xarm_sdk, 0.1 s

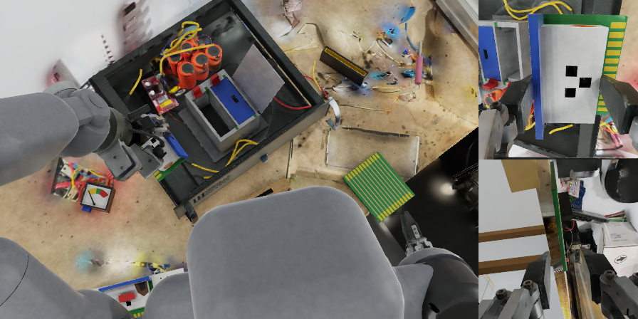R 182 -360 4, 99 12 -1, 1 1 100, 31. L 379 133 210, 14 -31 -94, -41 85 -34, 55. Camera 4 45 1293, 28 -5 -96, -19 -98 0
right.set_servo_cartesian([181.6, -360.3, 4.5, 90.3, 0.3, 97.1])
right.set_gripper_position(301)
left.set_servo_cartesian([379.5, 132.5, 210.4, -159.9, -0.5, -154.6])
left.set_gripper_position(530)

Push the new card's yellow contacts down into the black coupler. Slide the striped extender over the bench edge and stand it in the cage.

right.set_servo_cartesian([196.0, -353.2, 3.6, 90.2, 0.3, 97.0])
right.set_gripper_position(284)
left.set_servo_cartesian([379.8, 132.2, 210.6, -159.9, -0.5, -154.5])
left.set_gripper_position(137)
